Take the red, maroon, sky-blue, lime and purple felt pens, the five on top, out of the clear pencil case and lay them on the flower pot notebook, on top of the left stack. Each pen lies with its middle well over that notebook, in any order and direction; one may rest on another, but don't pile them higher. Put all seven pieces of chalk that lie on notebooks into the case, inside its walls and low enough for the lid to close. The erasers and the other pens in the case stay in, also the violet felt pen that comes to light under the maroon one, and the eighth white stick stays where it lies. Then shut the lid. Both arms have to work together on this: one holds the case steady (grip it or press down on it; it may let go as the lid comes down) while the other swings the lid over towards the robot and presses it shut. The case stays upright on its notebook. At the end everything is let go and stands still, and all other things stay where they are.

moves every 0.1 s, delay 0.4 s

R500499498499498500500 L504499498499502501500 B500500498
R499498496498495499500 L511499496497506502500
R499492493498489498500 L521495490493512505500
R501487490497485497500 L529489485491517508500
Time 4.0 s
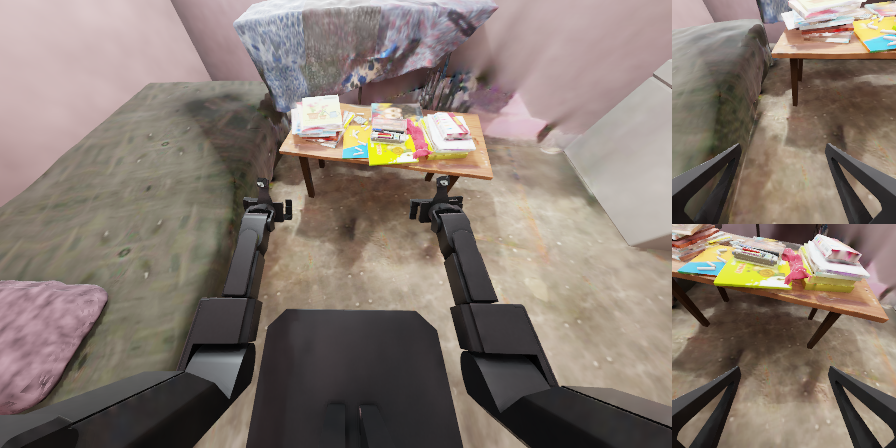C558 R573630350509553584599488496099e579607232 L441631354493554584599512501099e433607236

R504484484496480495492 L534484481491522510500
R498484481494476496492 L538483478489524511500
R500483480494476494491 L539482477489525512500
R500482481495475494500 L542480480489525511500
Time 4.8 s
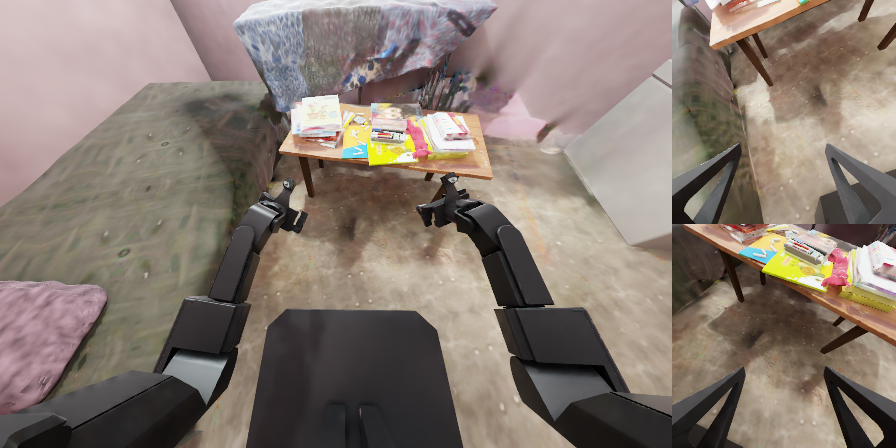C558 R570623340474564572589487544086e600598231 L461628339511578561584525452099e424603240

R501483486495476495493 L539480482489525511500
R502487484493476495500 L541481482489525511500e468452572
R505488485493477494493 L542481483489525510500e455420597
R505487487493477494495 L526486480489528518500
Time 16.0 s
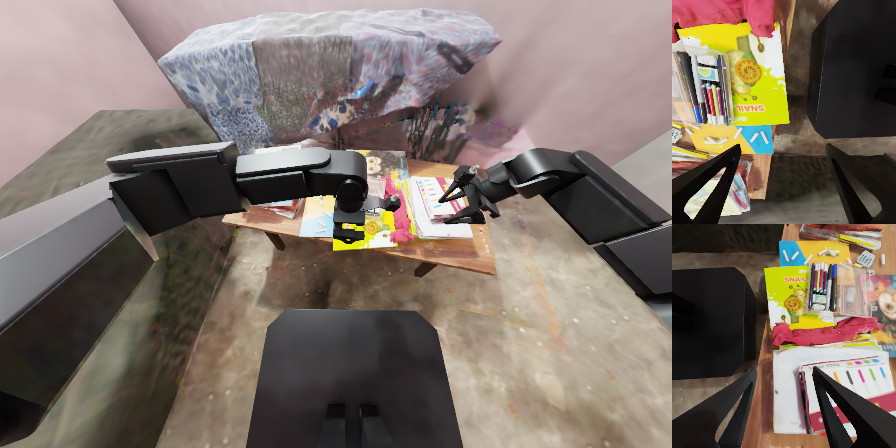C559 R565603319442581505508500600063e628563254 L505606313500600500493500400099e426548307

B519492500
B519492500
B520492500
B520492500
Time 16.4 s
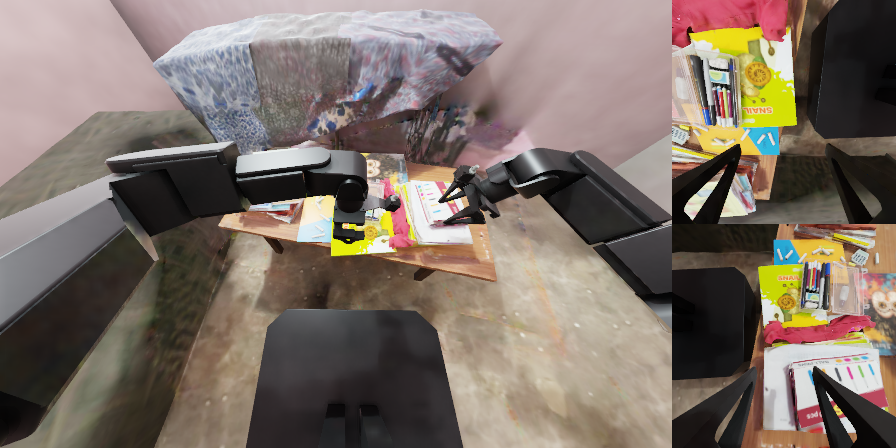C559 R565603321442581504507500600063e628563256 L504606314500600500494500400099e426547306

B520492500
B520492500
B520493500
B519493500
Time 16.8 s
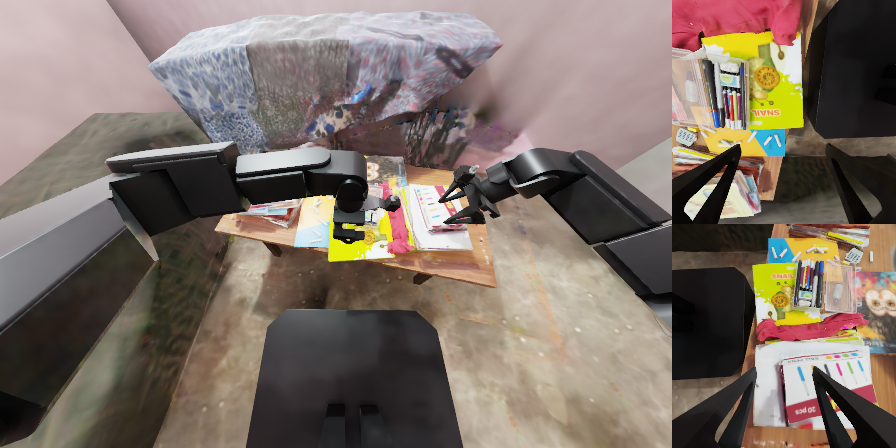C559 R567604316442581504507500600063e630564252 L506607309500600500494500400099e428548302

B519493500
B519493500
B519492500
B520492500
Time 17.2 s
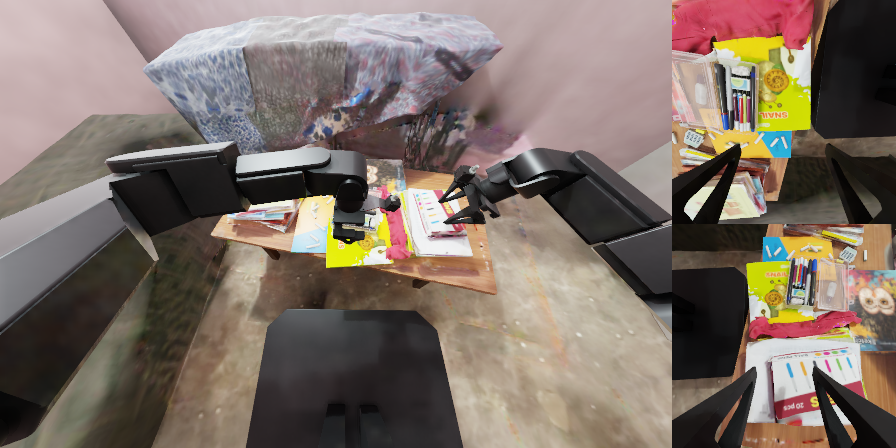C559 R564603320442581504507500600063e627564256 L504607313500600500494500400099e425548306

B520492500
B520492500
B520492500
B520492500
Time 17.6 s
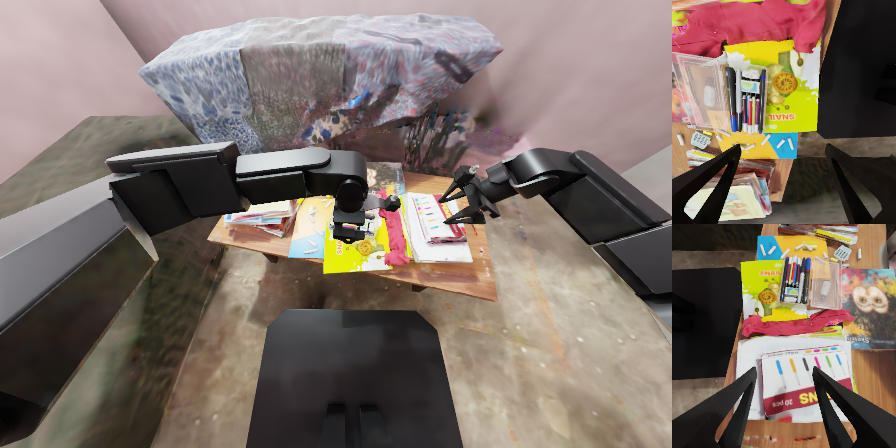C559 R566603322442581504507500600063e629563257 L506606315500600500494500400099e427548308

B519492500
B519493500
B519493500
B520493500
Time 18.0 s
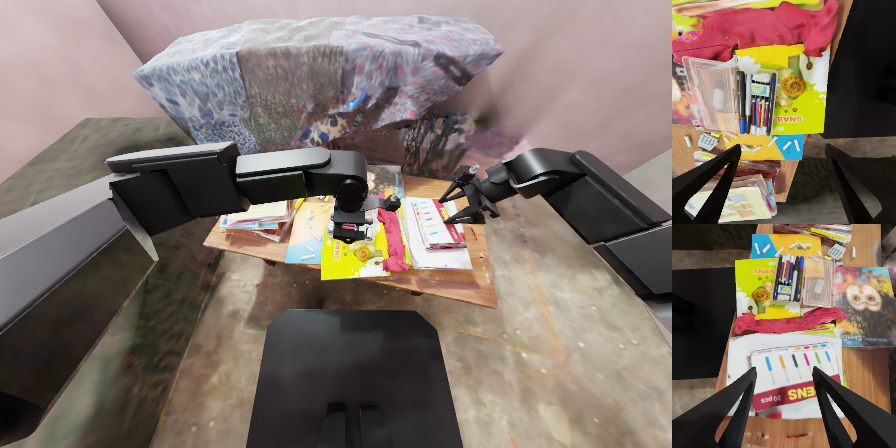C559 R565604320442581504507500600063e628564255 L504607313500600500494500400099e426548306

B520492500
B520492500
B520492500
B520492500
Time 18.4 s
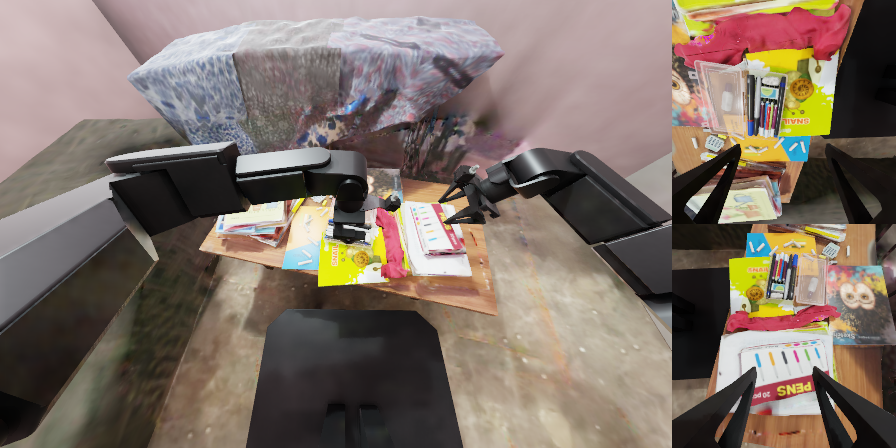C559 R566603319442581505509500600063e628564253 L506607313500600500492500400099e427548307

B519492500
B519493500
B515494500
B510496500
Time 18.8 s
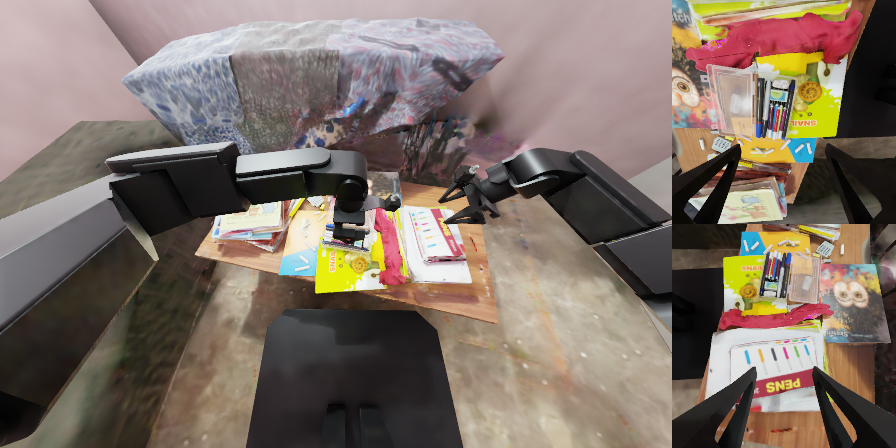C559 R567605319442581505508500600063e630565254 L507608313500600500493500400099e428549307

B506497500
hold
hold
hold
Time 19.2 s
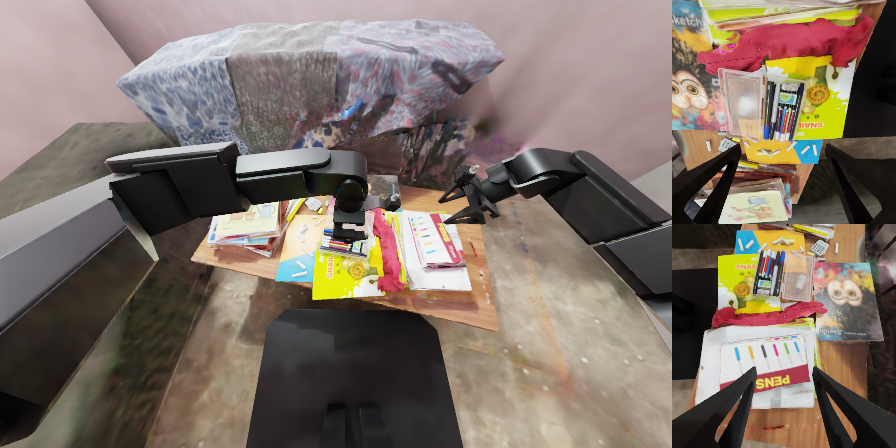C559 R562602318442581504507500600063e625563253 L502605311500600500494500400099e423547304

hold
L497505500500501500460
L493510499500503500460
L481523498500507501460e491488501
L470535499500509502460e487485500
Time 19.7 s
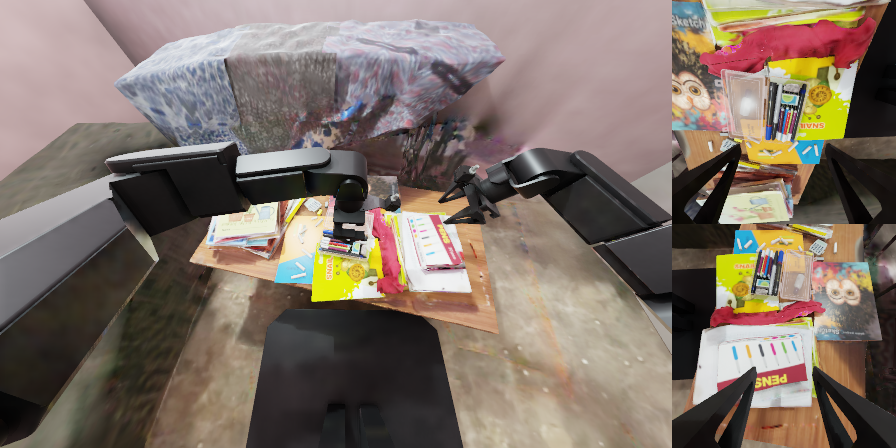C559 R562602317442581504507500600063e625563253 L501605310500600500494500400099e423547304

L461538505501507505466
L466535509501504503482
L479529505500501503500
L486526501499498503500
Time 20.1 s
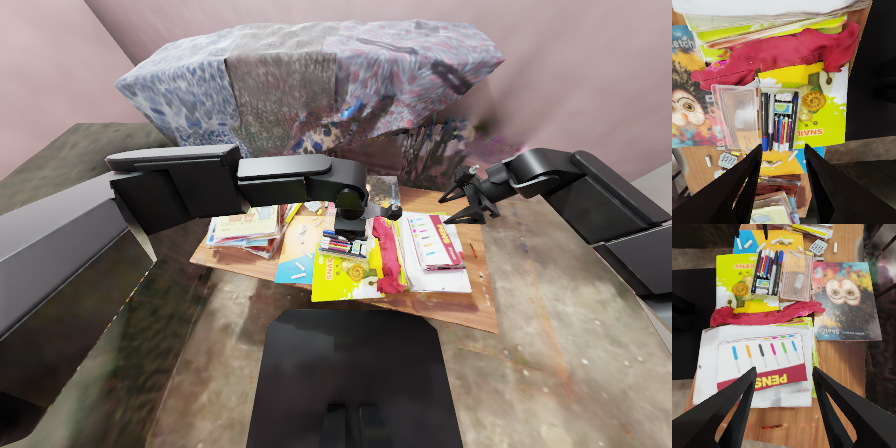C559 R562602317442581504507500600063e625563253 L501613306504600498480499402033e422546304

L491522499e502503500
L493518499e503501501
L491514501
L493511504
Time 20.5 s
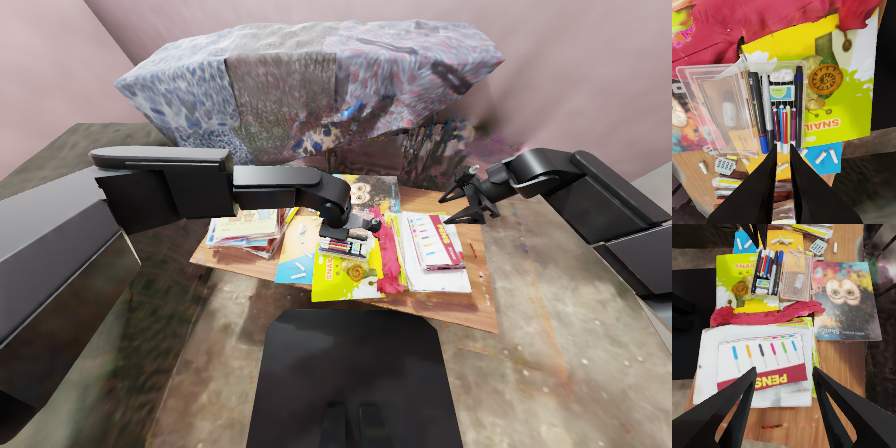C559 R562602317442581504507500600063e625563253 L494621309503600500476501403014e420545303

L494508503
L495506501
L496505500
L496505500
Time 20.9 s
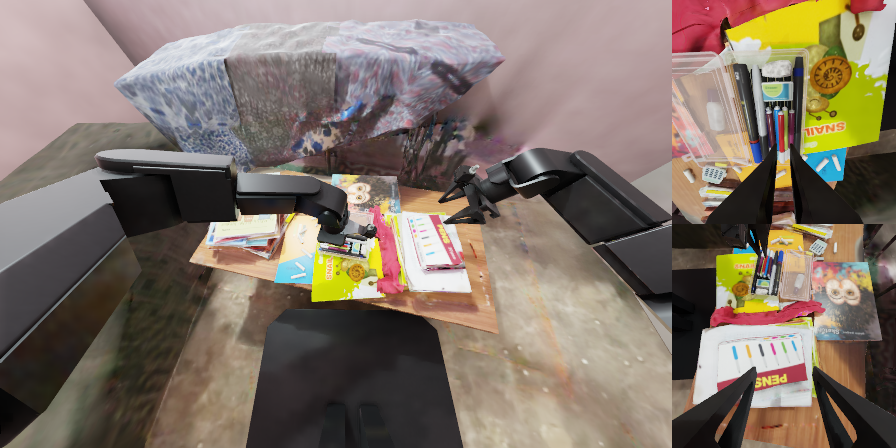C559 R562602317442581504507500600063e625563253 L492627309502600499477500403014e420546303

L496505500
L496505500
L497504499
L498503499
L498502500
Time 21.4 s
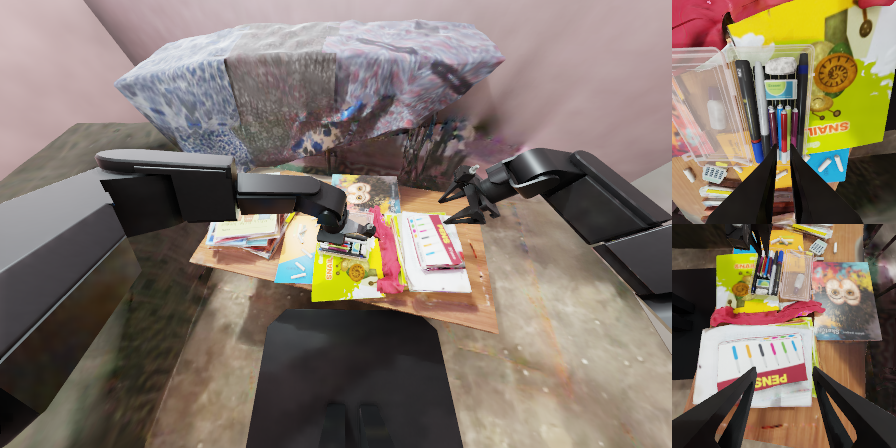C559 R562602317442581504507500600063e625563253 L492627309501600500477500403014e420546303

hold
hold
hold
L500504499
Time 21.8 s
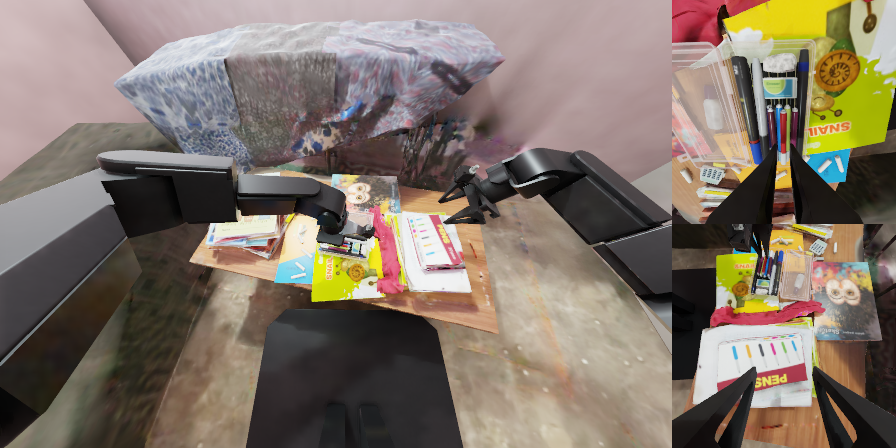C559 R562602317442581504507500600063e625563253 L491628309501600500477500403014e421547303

L500507498
L500508497
L501507499
L502504501
L503502501
L504500500
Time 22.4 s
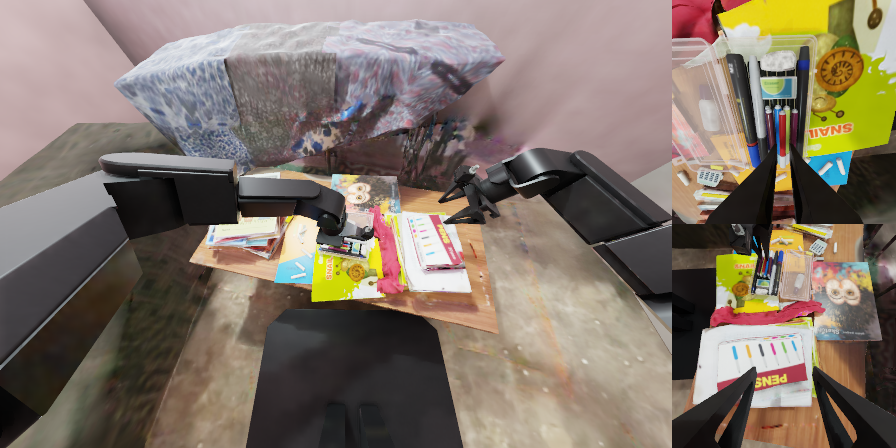C559 R562602317442581504507500600063e625563253 L491630309500600499477500403014e421548302

L505500499
L505499499
L504499499
L503499499
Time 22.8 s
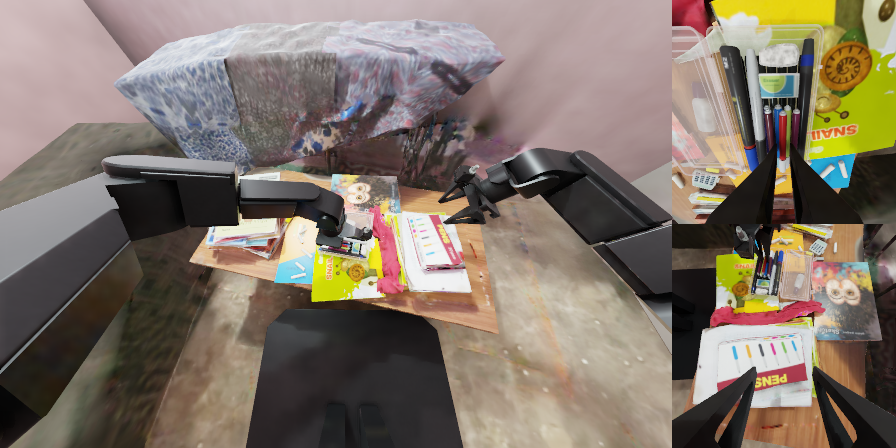C559 R562602317442581504507500600063e625563253 L490632309500600499478500402014e421548302

hold
hold
L501500500500499500492
L501500499500499500492
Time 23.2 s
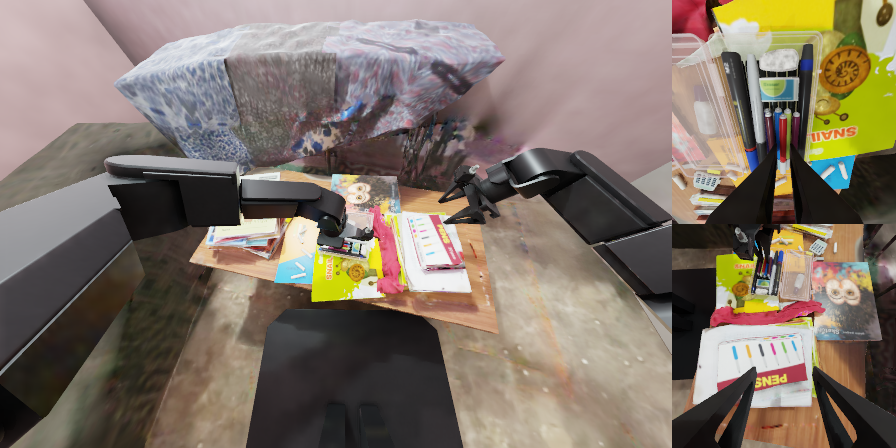C559 R562602317442581504507500600063e625563253 L491631309500600500478500403014e421548302

hold
hold
hold
hold
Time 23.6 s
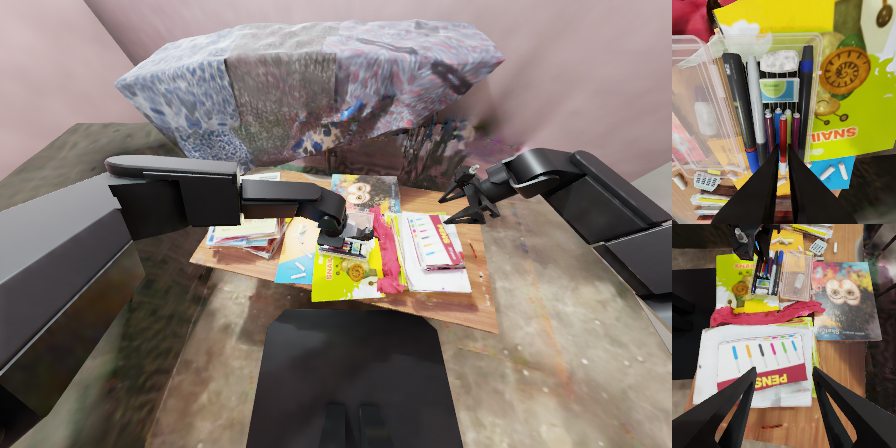C559 R562602317442581504507500600063e625563253 L491632309500600500478500402007e421549302

hold
hold
hold
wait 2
L500498503
